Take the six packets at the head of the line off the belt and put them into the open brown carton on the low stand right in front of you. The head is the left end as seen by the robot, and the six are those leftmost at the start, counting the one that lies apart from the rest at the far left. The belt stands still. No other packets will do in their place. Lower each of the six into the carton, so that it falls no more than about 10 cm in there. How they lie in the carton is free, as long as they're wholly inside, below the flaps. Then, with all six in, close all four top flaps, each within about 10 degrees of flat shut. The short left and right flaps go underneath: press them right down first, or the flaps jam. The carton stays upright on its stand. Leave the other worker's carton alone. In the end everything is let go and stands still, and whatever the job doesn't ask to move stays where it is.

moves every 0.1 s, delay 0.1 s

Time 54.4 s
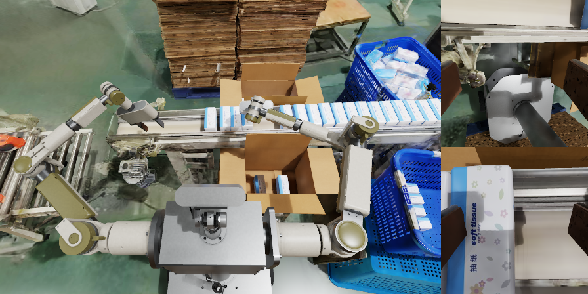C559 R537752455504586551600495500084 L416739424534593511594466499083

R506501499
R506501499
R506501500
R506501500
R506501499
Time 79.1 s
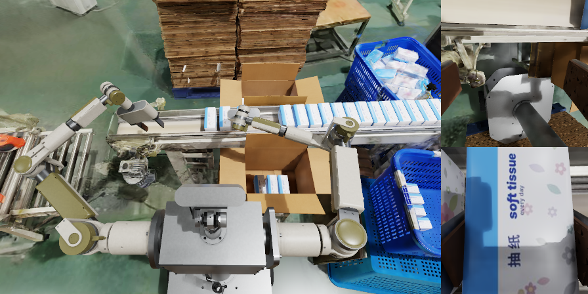C559 R523763452505587550600494500055 L416739424534593511594466499083

R500494500
R500488500
R499485501
R499486500
R499486500
R500485501
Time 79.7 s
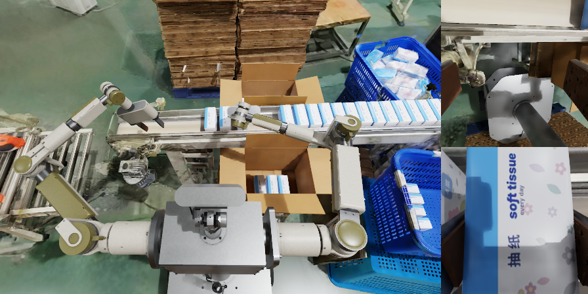C559 R523757452505587550600495499055 L416739424534593511594466499083

R499486501
R499485500
R499486500
R499486501
R499485500
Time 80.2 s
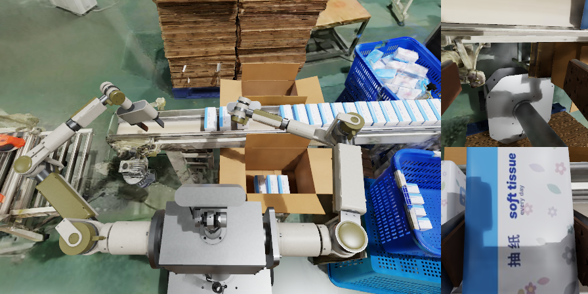C559 R523750452505587550600495500055 L416739424534593511594466499083

R499486500
R500492501
R500497500
hold
hold
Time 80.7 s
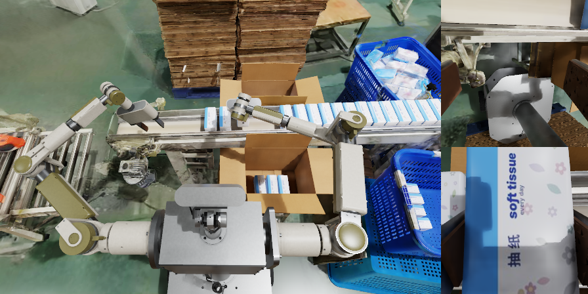C559 R523745452505587550600494500055 L416739424534593511594466499083

hold
R499497495499499500490
R496488480496497500490
R494477461494493500490
R495468445492490499490
R498468434490489498490
R503469430491489497490
